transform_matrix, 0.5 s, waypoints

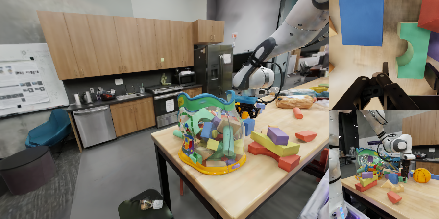R 439 -262 34, -1 0 -100, 100 6 -1, 55. Camera 55 550 400, 82 -49 -30, -54 -83 -10
matrix: -0.057 0.998 -0.010 0.439 0.998 0.057 0.001 -0.262 0.002 -0.009 -1.000 0.034; gripper: 0.055

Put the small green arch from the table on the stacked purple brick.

matrix: -0.053 0.999 0.005 0.445 0.999 0.053 0.001 -0.264 0.001 0.005 -1.000 0.029; gripper: 0.056
